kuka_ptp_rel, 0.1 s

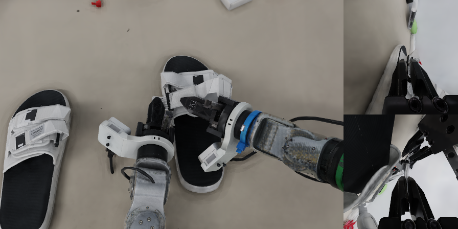R joints -88 -50 110 13 -27 4 -20, 398 -26 78, 61 72 -33, -25 58 78, 2. L joints -31 -3 -21 10 -81 -18 30, 410 29 53, 96 -12 -26, 23 -23 95, 5. Camera 83 28 661, 45 -4 -89, -8 -100 0

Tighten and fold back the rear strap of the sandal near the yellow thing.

R: PTP_REL {A1 -0.21, A2 -0.23, A3 0.02, A4 -0.58, A5 0.01, A6 -0.10, A7 0.26}
R: GRIP(6.7)
L: PTP_REL {A1 0.13, A2 -0.07, A3 0.05, A4 0.05, A5 -0.06, A6 0.35, A7 0.46}
L: GRIP(0.0)
